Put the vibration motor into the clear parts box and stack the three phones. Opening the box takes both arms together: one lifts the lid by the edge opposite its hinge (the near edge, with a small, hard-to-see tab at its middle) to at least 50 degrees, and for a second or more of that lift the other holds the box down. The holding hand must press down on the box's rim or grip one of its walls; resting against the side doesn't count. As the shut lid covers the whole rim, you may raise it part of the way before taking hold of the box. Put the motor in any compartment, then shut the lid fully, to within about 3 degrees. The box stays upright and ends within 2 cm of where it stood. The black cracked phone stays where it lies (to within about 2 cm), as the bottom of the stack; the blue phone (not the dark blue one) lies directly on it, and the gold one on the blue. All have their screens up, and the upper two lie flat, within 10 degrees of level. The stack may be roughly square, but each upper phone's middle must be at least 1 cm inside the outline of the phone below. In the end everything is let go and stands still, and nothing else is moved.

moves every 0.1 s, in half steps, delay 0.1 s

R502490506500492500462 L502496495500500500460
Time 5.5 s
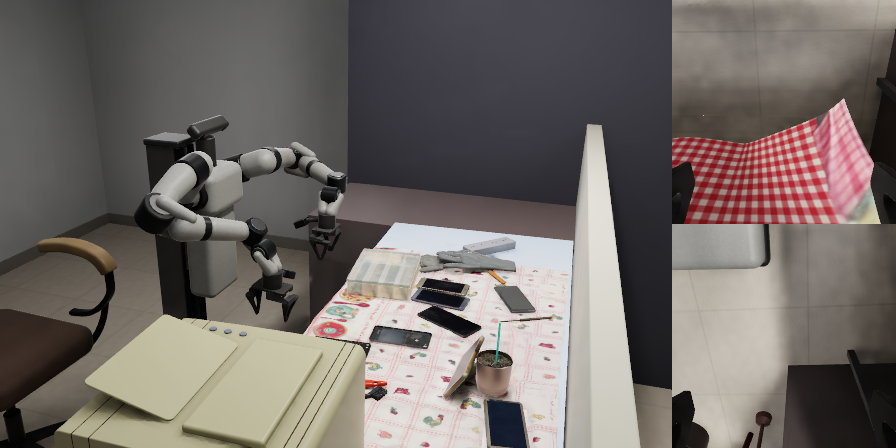C520 R453721650495600501593506463089e389631617 L489709734496600497533504594089e456645812

R504482516502484499462 L507492489500500500460
R506476517502480499476 L508488486499500498460
R503480514500484500500 L509490490499500498469e507480491
R503472520500476500500e502460512 L515484482500498500484e515478484
R507460530502466499500e500448517 L530468470
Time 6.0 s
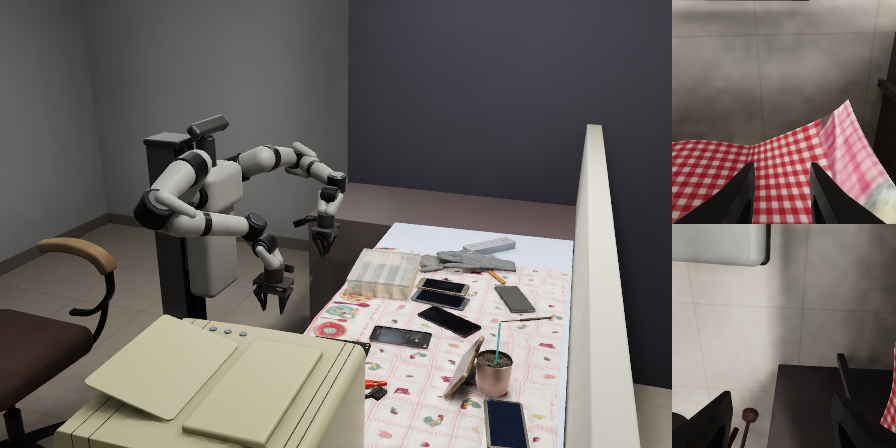C520 R454717653494600501596506474050e388628618 L488707732494600498534504594025e458645810

R519442529501462496500 L535456455498498494500
R518444525499462496500 L528458449499498496500
R509452531499462498500 L528458447e534486460
R510452533501462497500 L529456447e534472458
R511450530501462497500e495460517 L537446448500498494500
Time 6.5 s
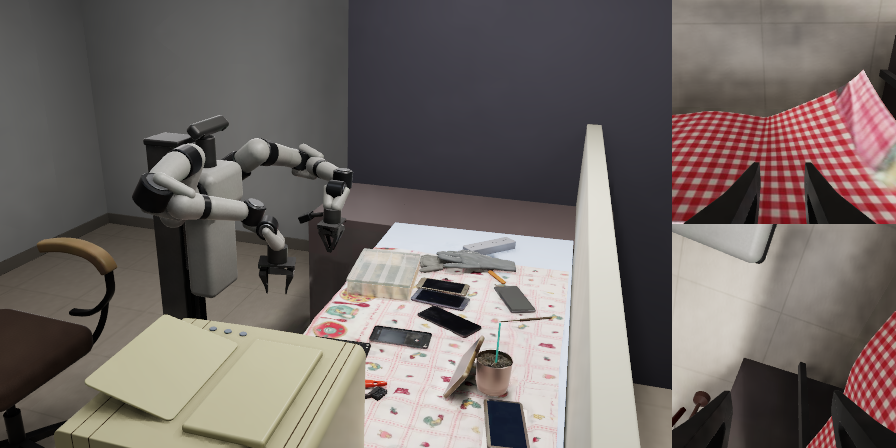C520 R457705660495600501600505506050e387619621 L494699723495600499532502595022e465645803

R513446525499462496500e497456520 L535446445498498494500
R512446527499464498500 L527456445
R509450531500462500500 L526460448499498498500e529466451
R511452530502462499500 L528454447e524450449
R509452531502464499500 L533446443499498496500
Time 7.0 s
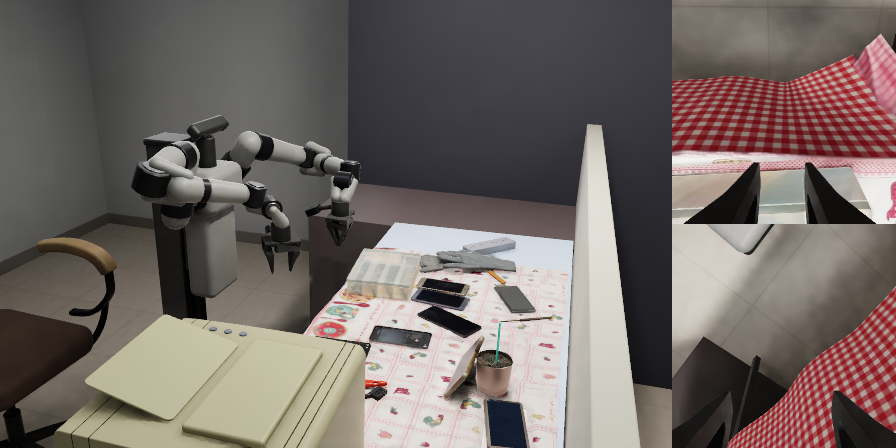C520 R460692668498600499592502539050e386611624 L501689711498600500531500595022e472640792

R508452529500464500500e508470516 L530448442
R507452531500462500500e511468519 L525454446501498497500e515454443
R511448530499462498500 L522460456e511452449
R509450531502462499500 L522458456
R506466521500474500500 L514472469
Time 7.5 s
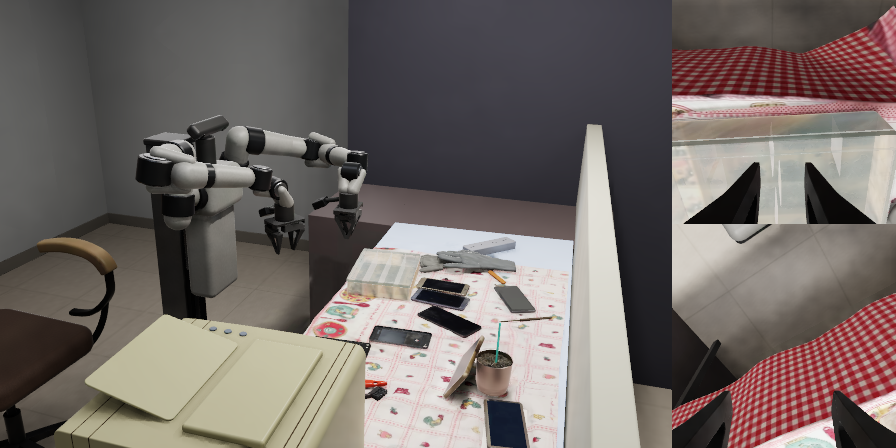C520 R463679675500600500575500566050e388606626 L508678699499600501528499596022e476629780

R500484513501486502500e509484512 L506488483
R500488511501488502500e505482513 L504494492e493466488
R502488510500490500500 L505494496e490458489
R503490514502490499500 L505486492
R502492510503492501500 L504486488
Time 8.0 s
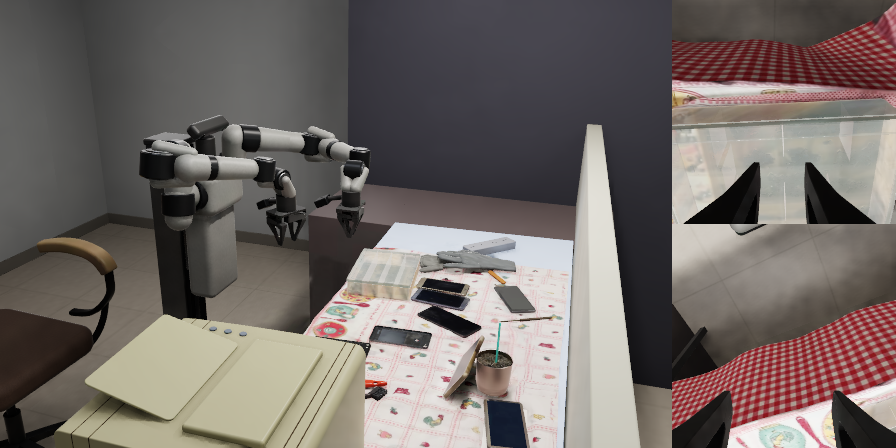C520 R463674677500600499567501575050e390603628 L509676697499600502528498596022e476623775

R503490509503492501500 L503494490e493472488
R501492508503492501500 L504496492e488464485
R499492509501492502500e502486512 L505488492
R498492507501492502500e502484512 L502486489
R499492509500492500500 L501494491
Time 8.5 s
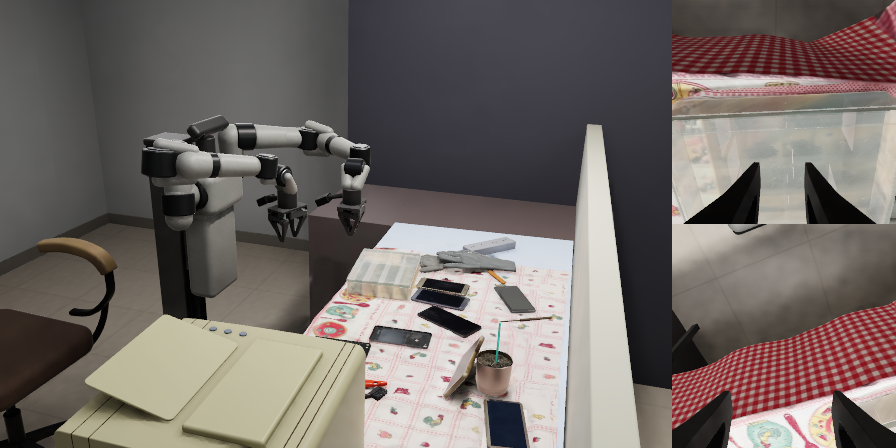C520 R464672678500600499563501578050e391602629 L510675695499600501528499596022e474618772

R502492510502492499500 L504496492497500499500e488468485
R502492512503492501500 L504494492e485462482
R502490510502492499500 L504486492
R500492511502492499500 L502488489
R498494507503494501500 L502496493
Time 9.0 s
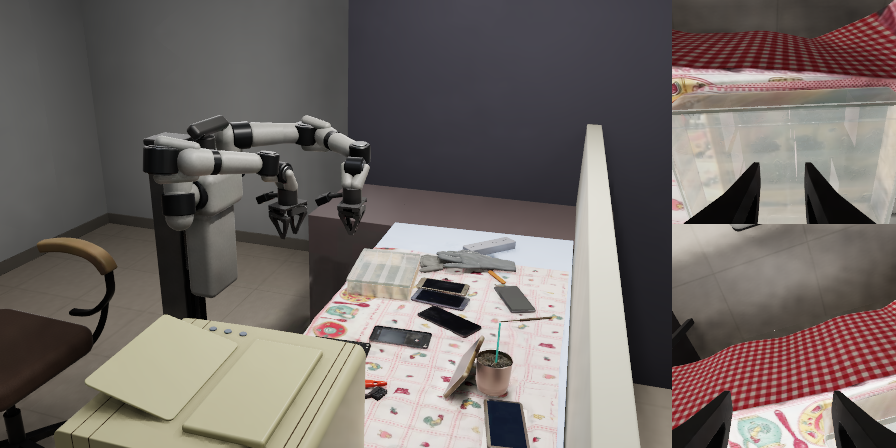C520 R464670680500600499558500581050e391601630 L510674695500600501527499596022e472614770

R500496506 L501498496e493484488
Re501492508 Le494484489
Re500492506 L502494495
R497500503 L501498496
R498502507
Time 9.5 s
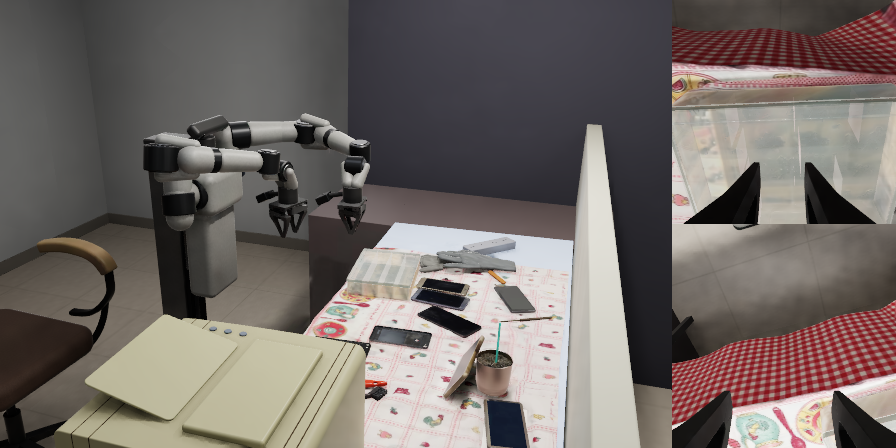C520 R465669680500600499557501582050e391600631 L511673694501600500528500596022e472612769

R498502505
hold
hold
hold
B505499504
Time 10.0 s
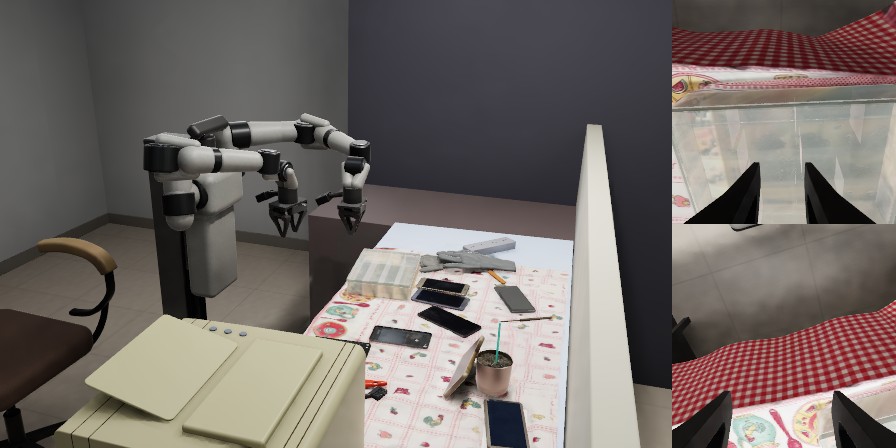C520 R465669681500600500557500582050e392600631 L510673694500600500528500596022e472612769

B509498509
B514497512
B517496514
B519495515
B519495515
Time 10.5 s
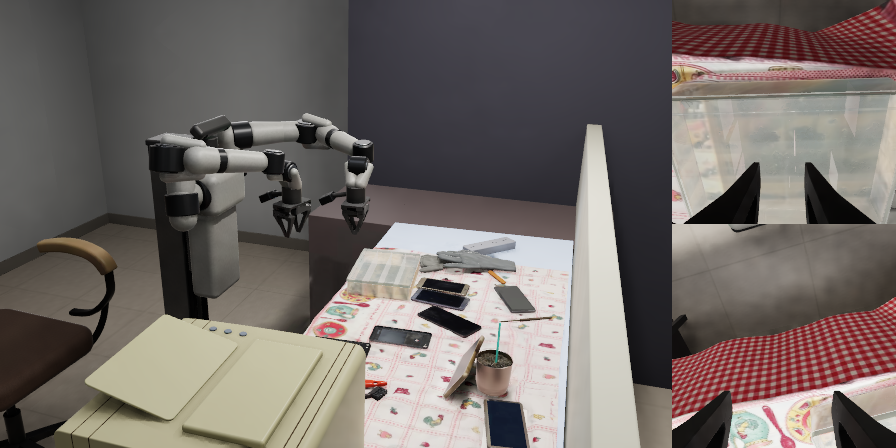C520 R468669681500600500555500584050e396600629 L514673695500600500526500597022e473612769

B519494515
B519494515
B518494515
B518495514
B518495514
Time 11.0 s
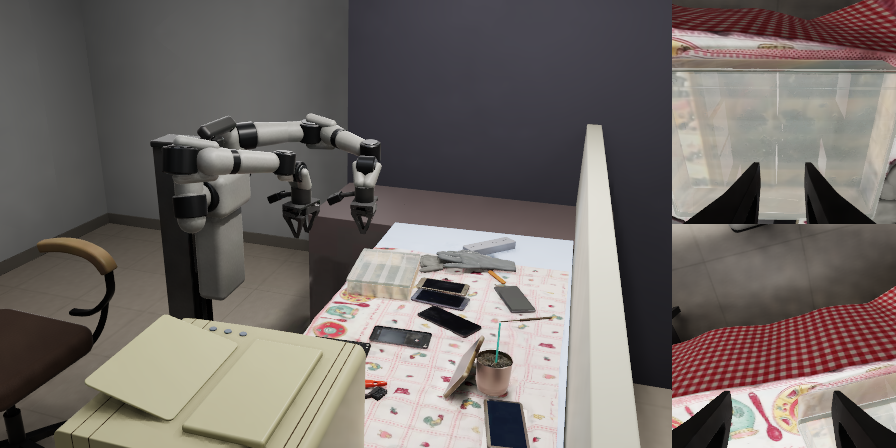C520 R475670680500600500552500586050e405600626 L520673696500600500522500598022e477612769

B519495515
B519495515
B519494515
B519494515
B518494515
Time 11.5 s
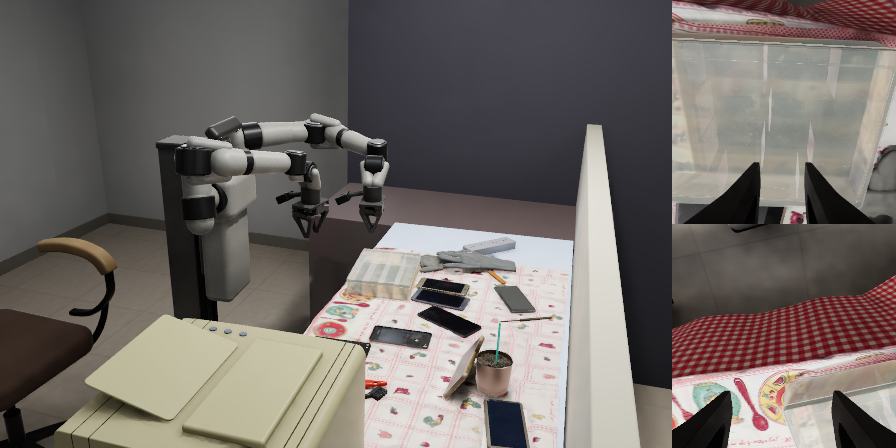C520 R481670680500600500548500588050e414600623 L526673698500600500518500598022e480612768

B518495515
B518495514
B519495514
B519495514
B519494515
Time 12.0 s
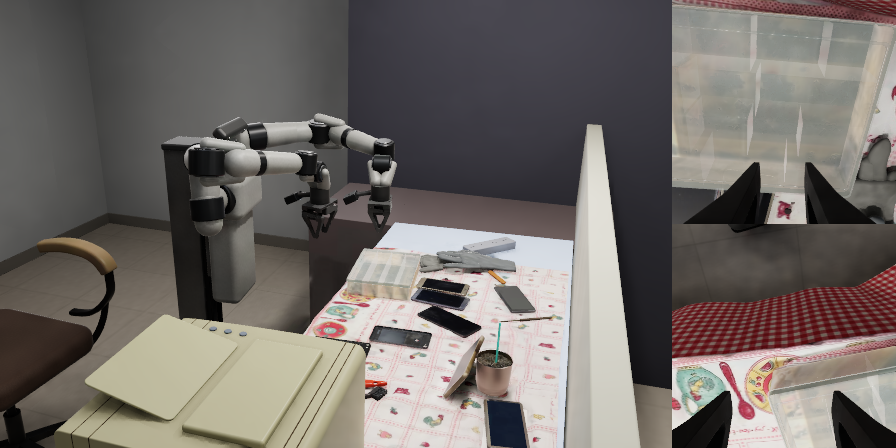C520 R488670680500600500545500589050e422600621 L532673699500600500515500599022e483612768

B519494515
B518494515
B518494515
B518495515
B518495515
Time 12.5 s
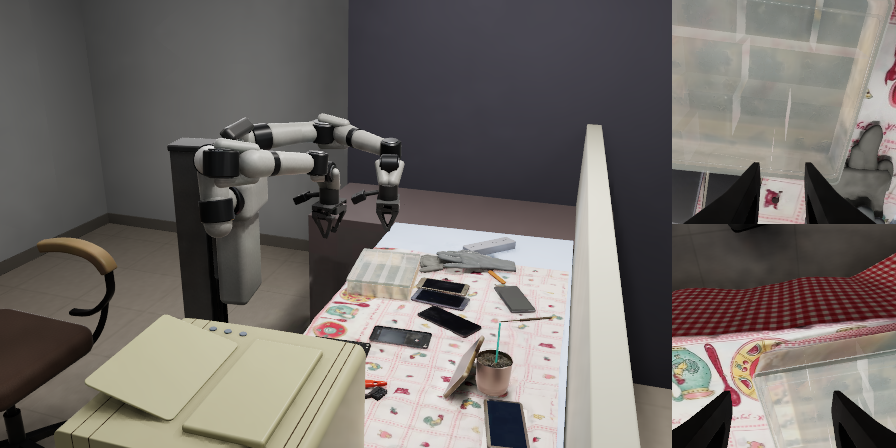C520 R495670681500600500541500591050e432600619 L538673701500600500511500599022e486612768

B519495515
B519495515
B519494515
B519494514
B518494514
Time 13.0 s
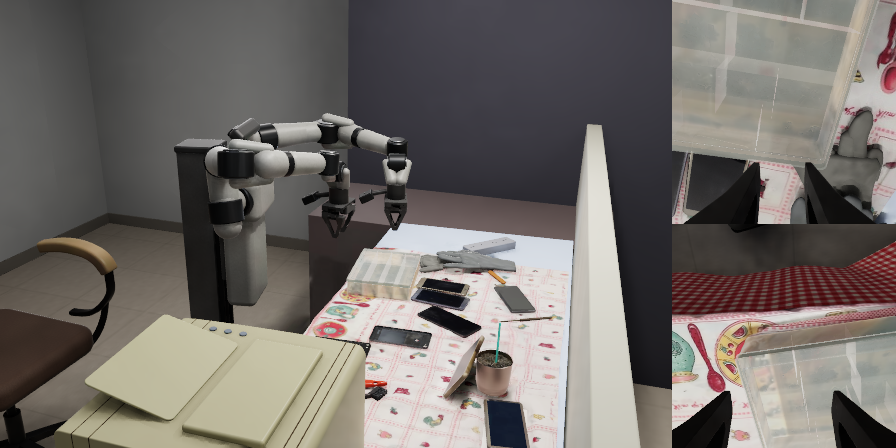C520 R501670681500600500538500593050e441600617 L544673704500600500507500600022e490612769

B518494515
B518495515
B518495515
B519495515
B519495515
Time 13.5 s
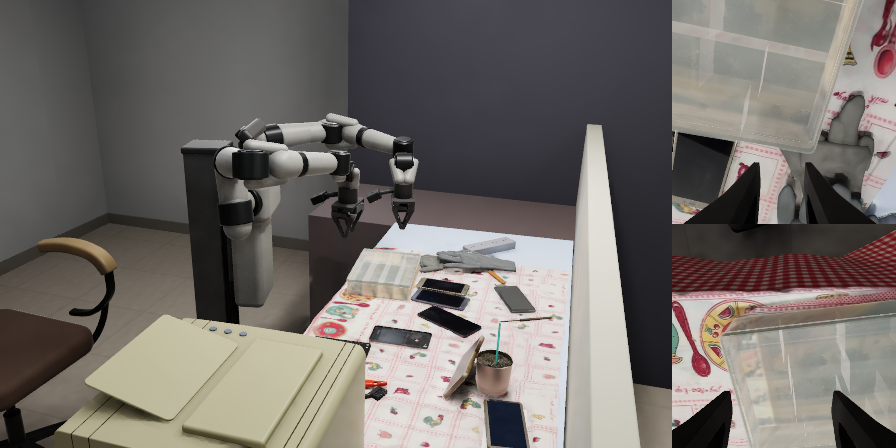C520 R508670682500600500534500594050e450600616 L549673706500600500503500600022e493612769

B519495515
B518495514
B518495514
B518495514
B518495515
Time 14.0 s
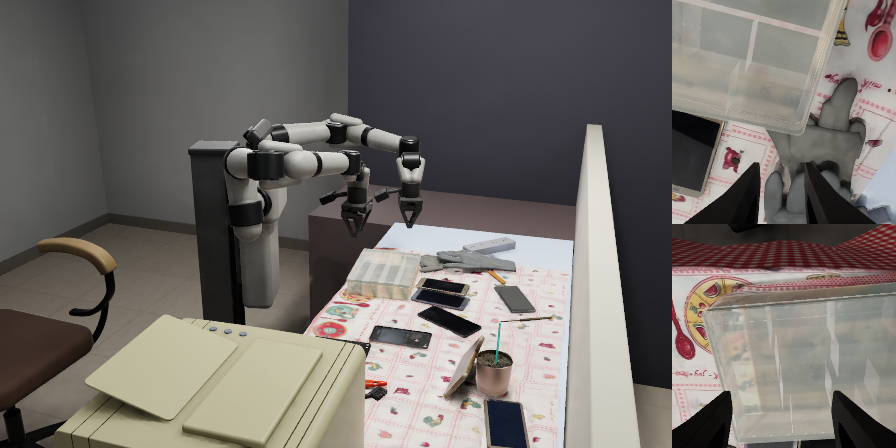C520 R514670683500600500531500595050e459600615 L555673709500600500499500600022e496612770

B519495515
B519496515
B519496515
B519496515
B514497510
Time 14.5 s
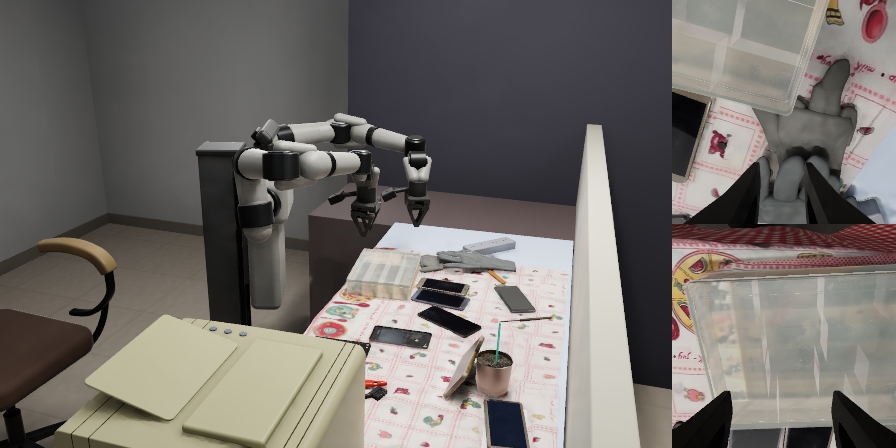C520 R521670684500600500527500596050e468600614 L560673712500600500495500600022e499612770

B509498506
hold
hold
hold
hold
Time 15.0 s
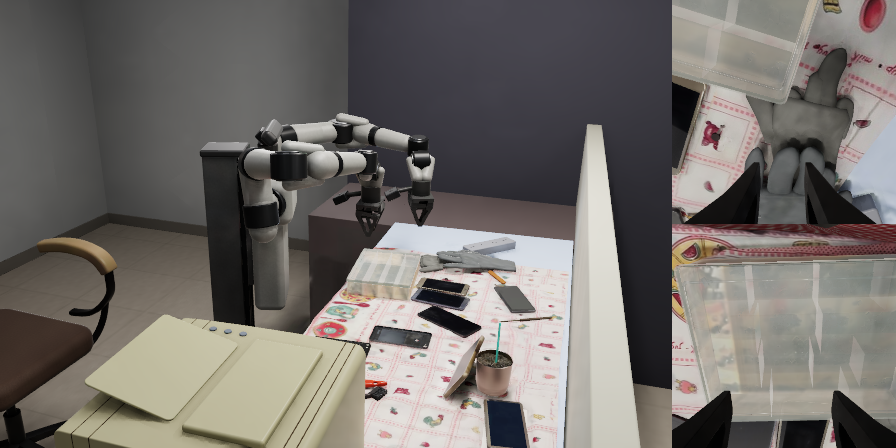C520 R524670685500600500525500597050e472600613 L563673713500600500494500600022e501612770

R494506506498500496500 L508506492
R488512510498500492500 L514512486
R484514512498498490500 L518516480
R490510508498498492500 L514516482500498500500e512498474
R492510508498500492500 L514514484e510494472
R490512510496500490500 L516510482
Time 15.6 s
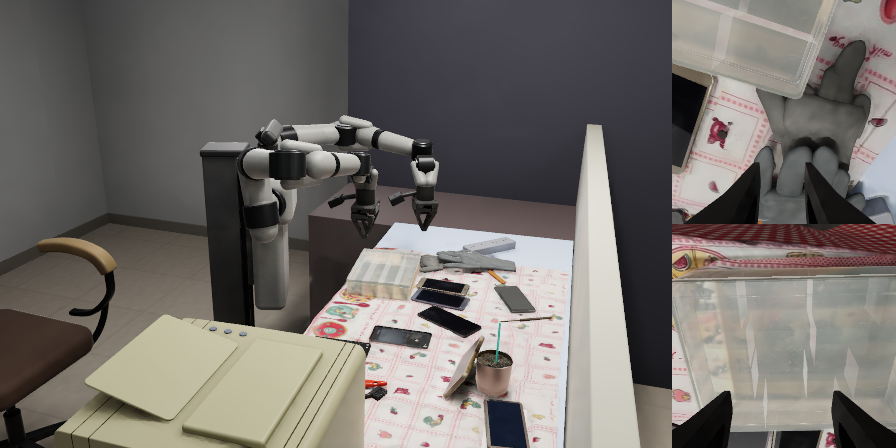C520 R521672687504600500525499597050e471599614 L566677710500600500493500600022e504613766

R484514512496498490500e490484514 L518510478
R488514512498498490500e488480516 L518514478
R490510512496498488500 L518520482
R488510514496498488500 L516520482502498502500e516508468
R490510510498498492500 L510514486e510500472
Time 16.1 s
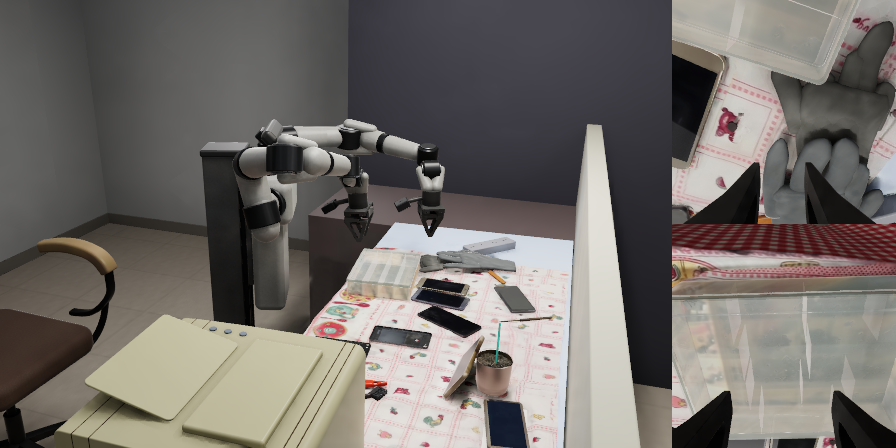C520 R517676690510599498525500597050e469596616 L570679705500600500492500600022e507615761

R492510508498498492500 L510512482
R494512508498498490500e490480520 L516510480
R488516510498498490500e490476526 L518514480
R492512510496498488500 L516520480
R490512512496498490500 L514522480
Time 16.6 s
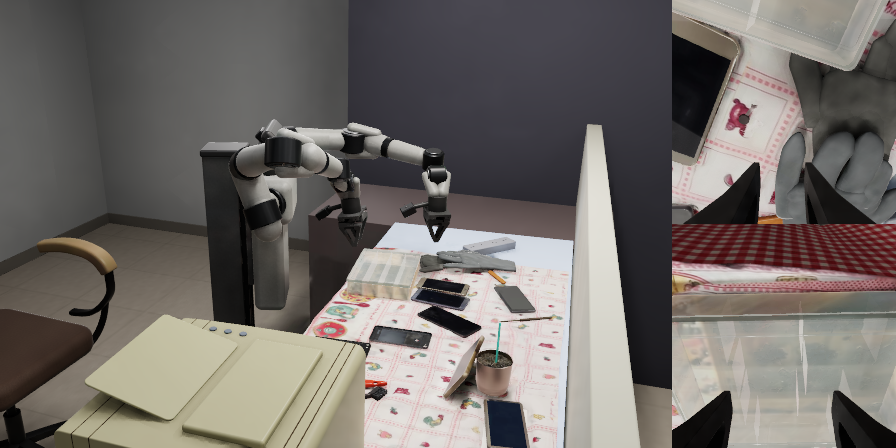C520 R514680692516599496525499597050e468594620 L574682701501600500491500600022e510617754

R486516512496496490500 L514520480500500500500
R490514512498498490500e496478528 L514518482e510508466
R492516510498498490500e494476532 L514520484e510508466
R496514508498498490500 L514524484502500500500
R496516506498498490500 L512524482
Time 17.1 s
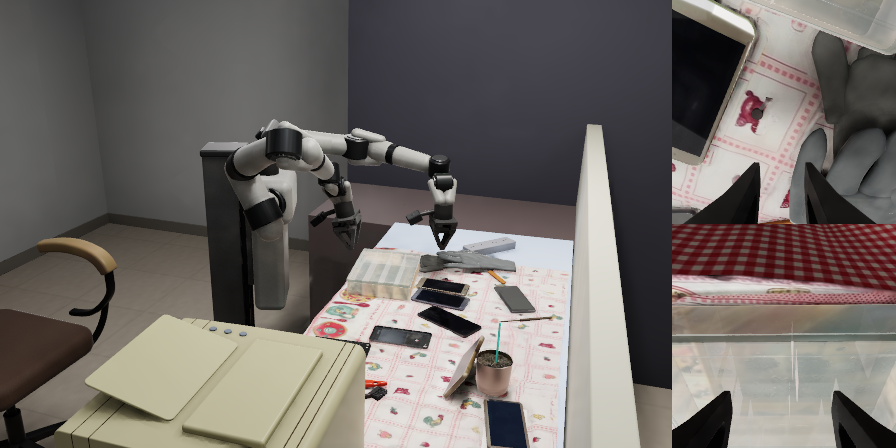C520 R511684694523597495524500597050e468590625 L579687698501600501490500599022e513620748

R492518506498498492500 L510526484500498502500
R496514506498498490500e500480534 L508524486
R498512506498498490500e496476538 L508520486
R500504504496498494500 L504512490
R498506504498500496500 L500514494
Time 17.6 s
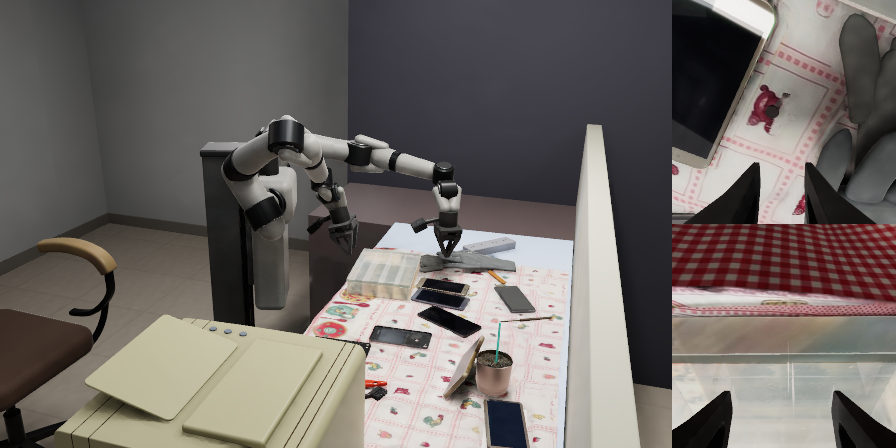C520 R510688696529595494523500597050e469587631 L582692694501600501489499599022e515624743

R498512502498500496500 L502516498
R498514500498500494500e500486530 L502520498
R496514504e496482534 L500518496
R500508502498498494500 L500516496
R500508502500498494500 L502514496
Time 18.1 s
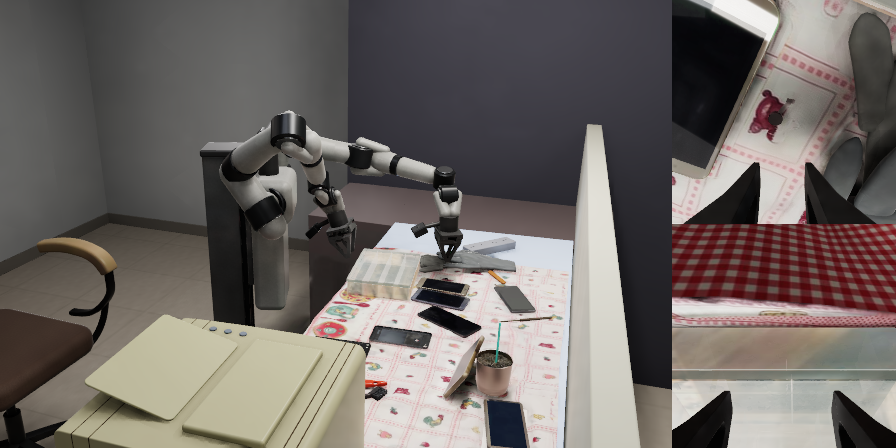C520 R509692696532594493523500597050e470585637 L582695694501600501489499599022e515626741

R500508500 L502514496
R500508502498500496500e500490526 L500512496
R498508502e498488530 L500512496
R498506502498500496500 L500512498500498500500
R500506500500500494500 L500512498
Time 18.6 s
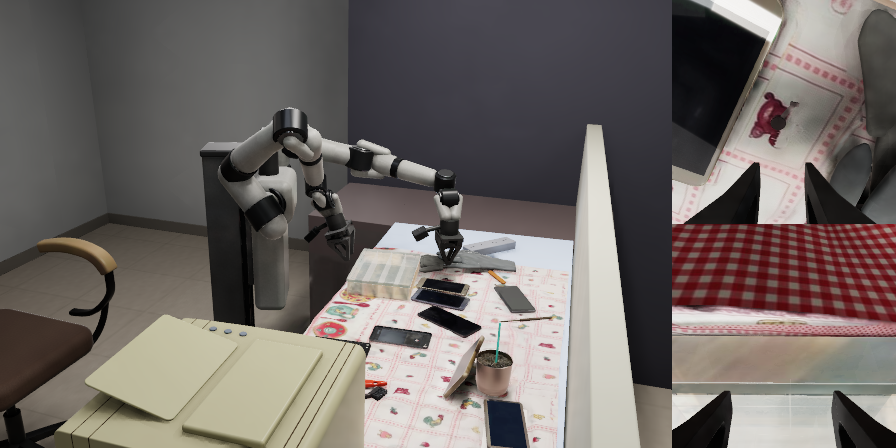C520 R509694696535593492522500597050e471583641 L583697693501600501489499599022e516627740

R500508500 L500512498
R500508500 L500514498
R498508502498498496500e500492526 L498514496
R500508500e500492532 L498512496
R500506500498500496500 L500514498
